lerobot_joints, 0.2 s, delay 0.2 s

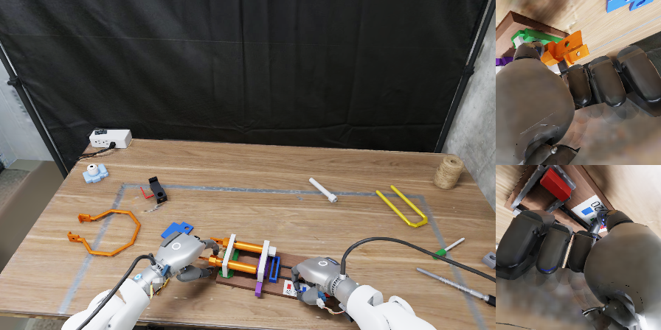R joints -57 -64 -49 -136 -39 -35 10, 379 -69 19, 9 9 -99, -99 -9 -10, 0, tips -63 -159 224, -63 -162 224, -31 -138 134, -12 -143 127, 7 -146 125. L joints 82 36 1 -109 59 -23 12, 430 151 59, 36 -37 -86, 89 -14 43, 26, tips -51 153 219, -52 190 220, -18 147 127, 0 152 117, 17 159 112. Camera -65 50 836, 75 2 -66, 4 -100 1
{"right_j1.pos": -57.4, "right_j2.pos": -64.4, "right_j3.pos": -49.0, "right_j4.pos": -136.3, "right_j5.pos": -38.7, "right_j6.pos": -35.3, "right_j7.pos": 9.9, "right_grip.pos": 0, "right_thumb_x.pos": -62.6, "right_thumb_y.pos": -158.8, "right_thumb_z.pos": 223.7, "right_index_x.pos": -63.1, "right_index_y.pos": -162.5, "right_index_z.pos": 223.9, "right_middle_x.pos": -30.7, "right_middle_y.pos": -137.7, "right_middle_z.pos": 134.5, "right_ring_x.pos": -12.2, "right_ring_y.pos": -142.5, "right_ring_z.pos": 127.0, "right_little_x.pos": 6.9, "right_little_y.pos": -145.6, "right_little_z.pos": 124.9, "left_j1.pos": 82.4, "left_j2.pos": 35.7, "left_j3.pos": 1.0, "left_j4.pos": -109.1, "left_j5.pos": 59.5, "left_j6.pos": -23.4, "left_j7.pos": 12.3, "left_grip.pos": 27, "left_thumb_x.pos": -51.0, "left_thumb_y.pos": 153.4, "left_thumb_z.pos": 219.2, "left_index_x.pos": -52.0, "left_index_y.pos": 189.5, "left_index_z.pos": 220.3, "left_middle_x.pos": -17.9, "left_middle_y.pos": 146.8, "left_middle_z.pos": 126.6, "left_ring_x.pos": -0.2, "left_ring_y.pos": 152.4, "left_ring_z.pos": 117.1, "left_little_x.pos": 17.2, "left_little_y.pos": 159.0, "left_little_z.pos": 111.9}

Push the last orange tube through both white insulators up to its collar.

{"right_j1.pos": -57.7, "right_j2.pos": -64.4, "right_j3.pos": -49.5, "right_j4.pos": -136.1, "right_j5.pos": -38.7, "right_j6.pos": -35.5, "right_j7.pos": 10.7, "right_grip.pos": 0, "right_thumb_x.pos": -62.7, "right_thumb_y.pos": -158.7, "right_thumb_z.pos": 223.8, "right_index_x.pos": -63.2, "right_index_y.pos": -162.6, "right_index_z.pos": 223.9, "right_middle_x.pos": -30.7, "right_middle_y.pos": -137.7, "right_middle_z.pos": 134.5, "right_ring_x.pos": -12.2, "right_ring_y.pos": -142.5, "right_ring_z.pos": 127.0, "right_little_x.pos": 6.9, "right_little_y.pos": -145.6, "right_little_z.pos": 124.9, "left_j1.pos": 80.5, "left_j2.pos": 32.4, "left_j3.pos": 5.3, "left_j4.pos": -97.2, "left_j5.pos": 73.9, "left_j6.pos": -23.4, "left_j7.pos": 41.1, "left_grip.pos": 0, "left_thumb_x.pos": -51.2, "left_thumb_y.pos": 153.2, "left_thumb_z.pos": 219.2, "left_index_x.pos": -52.0, "left_index_y.pos": 189.5, "left_index_z.pos": 220.3, "left_middle_x.pos": -17.9, "left_middle_y.pos": 146.8, "left_middle_z.pos": 126.6, "left_ring_x.pos": -0.3, "left_ring_y.pos": 152.5, "left_ring_z.pos": 117.0, "left_little_x.pos": 17.2, "left_little_y.pos": 159.0, "left_little_z.pos": 111.9}
